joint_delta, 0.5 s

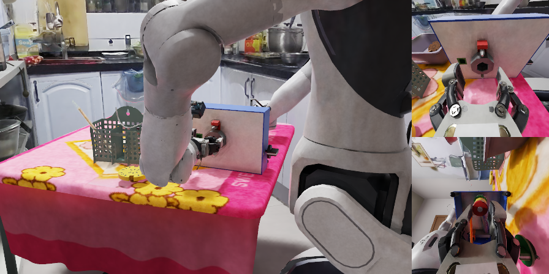R joints -38 -45 -13 -57 84 -45 53, 456 -133 89, 32 95 0, -1 0 -100, 34. L joints 34 -53 27 -72 43 -17 55, 370 48 102, 17 -98 -4, -99 -17 1, 72. Camera -159 890 395, 52 -81 -28, -84 -54 0

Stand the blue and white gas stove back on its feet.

R471506559500465520504466 L529470498554510504543500
